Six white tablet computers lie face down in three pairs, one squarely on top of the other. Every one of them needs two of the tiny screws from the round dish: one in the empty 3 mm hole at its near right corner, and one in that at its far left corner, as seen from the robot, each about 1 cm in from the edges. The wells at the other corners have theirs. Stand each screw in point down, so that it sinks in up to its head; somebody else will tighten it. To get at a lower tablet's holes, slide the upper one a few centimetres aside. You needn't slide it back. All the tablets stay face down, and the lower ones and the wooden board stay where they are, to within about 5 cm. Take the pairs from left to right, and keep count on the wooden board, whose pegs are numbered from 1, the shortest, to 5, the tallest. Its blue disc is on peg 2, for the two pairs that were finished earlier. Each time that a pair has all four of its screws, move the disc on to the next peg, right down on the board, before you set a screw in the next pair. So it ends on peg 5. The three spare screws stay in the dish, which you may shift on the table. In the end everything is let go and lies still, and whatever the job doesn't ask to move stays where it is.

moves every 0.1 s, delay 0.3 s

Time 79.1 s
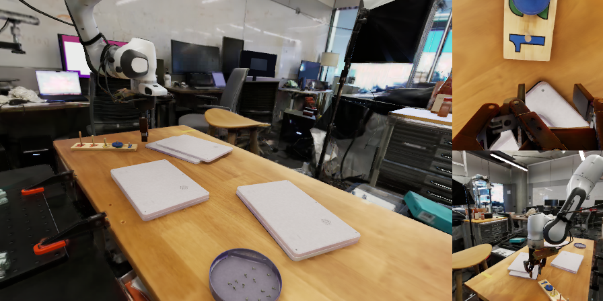C520 R429573466499600500476500597052e400430384

hold
hold
R501502502
R501502502
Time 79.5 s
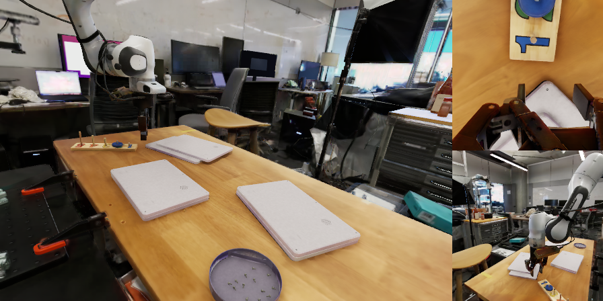C520 R429572465500600500476500597052e400428382

R501502502
R500502502
R500502502
R500502502
R501502502
R501502502
R501502502
R501502502
R501501502
R501501502
R501500502
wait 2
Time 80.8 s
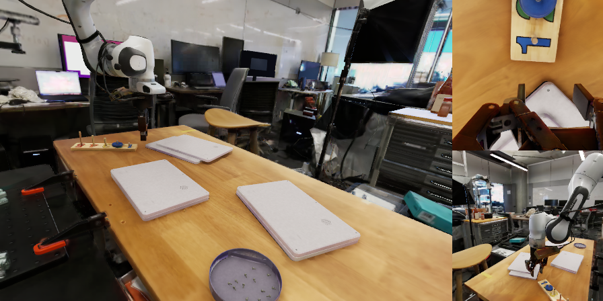C520 R429572465500600500476500597052e400429383

hold
hold
hold
hold
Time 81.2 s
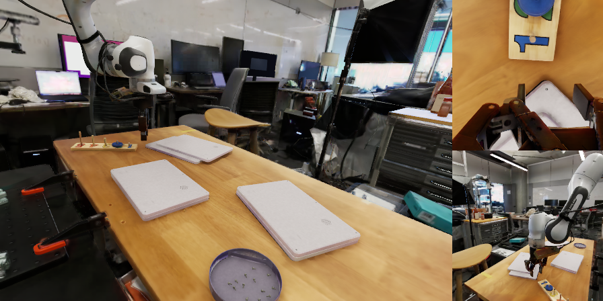C520 R429572466500600500476500597052e400429383

R506498500
R513496501
R523495502499501501500
R530495502
R529500502
R525505501
R514506501
R505505500
